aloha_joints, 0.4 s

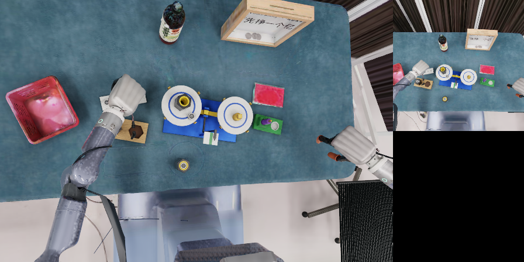R joints 49 -55 -39 -76 -98 82 17, 324 -376 150, -18 18 -97, 72 70 0, 48, tips -15 90 129, -26 136 140, -29 76 89, -43 78 74, -58 79 61. L joints -22 -105 -71 -63 63 -15 96, 493 248 37, 0 1 -100, 77 -64 -1, 19, tips 5 97 117, 25 114 141, 23 80 76, 40 82 68, 57 81 60. Camera 350 246 894, 5 -25 -97, -3 -97 25
[-0.383, -1.832, -1.238, -1.092, 1.108, -0.261, 1.673, 0.18, 0.005, 0.097, 0.117, 0.025, 0.114, 0.141, 0.023, 0.080, 0.076, 0.040, 0.082, 0.068, 0.057, 0.081, 0.060, 0.849, -0.959, -0.687, -1.319, -1.713, 1.438, 0.295, 0.46, -0.015, 0.090, 0.129, -0.026, 0.136, 0.140, -0.029, 0.076, 0.089, -0.043, 0.078, 0.074, -0.058, 0.079, 0.061]

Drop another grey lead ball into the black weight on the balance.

[-0.379, -1.871, -1.282, -1.050, 1.104, -0.274, 1.729, 0.24, 0.005, 0.097, 0.116, 0.025, 0.114, 0.141, 0.023, 0.080, 0.076, 0.040, 0.082, 0.068, 0.057, 0.081, 0.060, 0.849, -0.959, -0.687, -1.319, -1.713, 1.438, 0.295, 0.51, -0.015, 0.091, 0.128, -0.026, 0.136, 0.140, -0.029, 0.076, 0.089, -0.043, 0.078, 0.074, -0.058, 0.079, 0.061]
